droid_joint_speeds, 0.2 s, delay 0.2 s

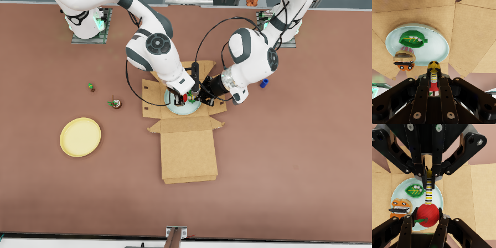R joints 18 37 34 -101 -20 139 -32, 447 4 109, 0 18 -98, 100 1 0, 48. L joints -21 21 -20 -124 -64 156 -72, 447 71 120, 0 -60 -80, 100 0 -1, 13. Camera 838 29 927, -32 -1 -95, -2 100 0

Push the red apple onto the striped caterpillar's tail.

[-0.01, 0.00, 0.00, -0.01, 0.00, 0.00, -0.02, 0.63, -0.02, 0.01, 0.00, 0.02, 0.02, 0.01, -0.04, 1.00]
